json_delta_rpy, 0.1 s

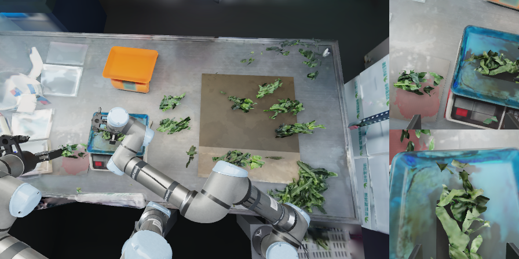R 542 479 166, 4 46 -89, 100 -8 0, 87. L 399 622 386, 37 6 -93, 17 -98 0, 87. Camera 298 6 1137, 25 6 -97, 1 -100 -5

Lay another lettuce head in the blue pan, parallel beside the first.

{"right": {"grip": 1.00}}
